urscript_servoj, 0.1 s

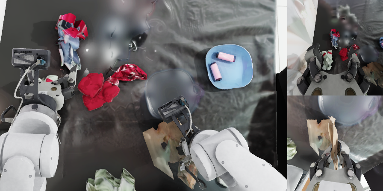R joints -53 -52 34 -106 -46 21 75, 375 -116 33, 23 18 -96, 54 -84 -3, 10. L joints 81 -87 -80 -123 93 11 -65, 490 202 219, 84 2 -55, 2 -100 0, 83. Camera 224 -12 1129, 23 1 -97, 6 -100 0
servoj([-0.9174, -0.9030, 0.5976, -1.8487, -0.7998, 0.3607, 1.3032]) # right
rq_move(233) # right
servoj([1.4206, -1.5254, -1.3954, -2.1397, 1.6150, 0.1907, -1.1302]) # left
rq_move(79) # left

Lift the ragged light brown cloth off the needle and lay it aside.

servoj([-0.8825, -0.8933, 0.6190, -1.9308, -0.7971, 0.3981, 1.3654]) # right
rq_move(255) # right
rq_move(77) # left
